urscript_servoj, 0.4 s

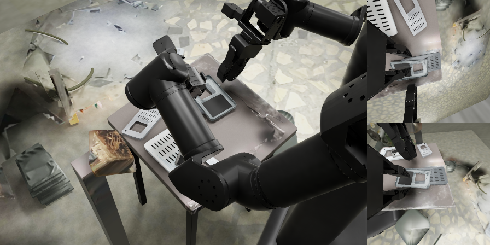R joints -2 -25 8 -112 -123 47 -79, 379 -142 72, 26 35 -90, -39 -82 -43, 30. L joints -36 13 -30 -88 75 88 27, 433 -32 76, 12 -51 -85, -56 -74 37, 31. Camera 108 599 873, 30 -52 -80, -87 -49 0
servoj([-0.0304, -0.4294, 0.1440, -1.9507, -2.1530, 0.8119, -1.3713]) # right
rq_move(174) # right
servoj([-0.6370, 0.2204, -0.5195, -1.5429, 1.3155, 1.5274, 0.4730]) # left
rq_move(172) # left

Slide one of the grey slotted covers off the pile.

servoj([-0.0656, -0.4785, 0.2211, -1.9256, -2.1933, 0.7151, -1.3521]) # right
rq_move(175) # right
servoj([-0.6941, 0.2147, -0.5929, -1.4591, 1.3328, 1.5114, 0.4434]) # left
rq_move(175) # left
